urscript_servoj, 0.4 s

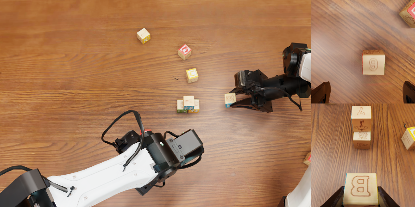R joints -8 118 71 -56 -51 -105, 334 -165 60, -2 78 -62, 100 1 -2, 29. L joints -59 88 52 -58 -10 -104, 144 69 76, 11 14 -98, 70 -71 -2, 72. Camera 12 33 907, 35 2 -94, -1 -100 -2
servoj([-0.1428, 2.0674, 1.2393, -0.9791, -0.8867, -1.8243]) # right
rq_move(179) # right
servoj([-1.0219, 1.5311, 0.9068, -1.0199, -0.1781, -1.8142]) # left
rq_move(70) # left

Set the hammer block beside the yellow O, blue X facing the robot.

servoj([-0.1362, 2.0689, 1.2397, -0.9783, -0.9315, -1.8243]) # right
rq_move(213) # right
servoj([-1.0224, 1.5405, 0.9170, -1.0138, -0.1708, -1.8227]) # left
rq_move(69) # left
